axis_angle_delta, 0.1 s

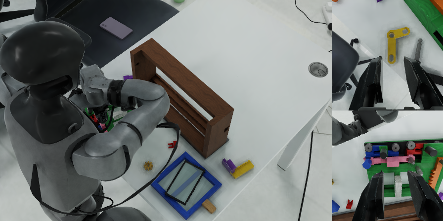R 152 83 81, 0 1 -100, 35 94 1, 31. L 209 259 43, 54 -38 -75, -73 -65 -20, 28. Camera -168 -475 1054, 40 38 -84, 69 -72 0

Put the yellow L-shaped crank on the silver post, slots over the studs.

right position: 0.0 0.0 0.0; gripper: 3.1
left position: 0.9 -0.6 -1.3; rotation: 0.07 0.20 -0.98 0.4; gripper: 2.9
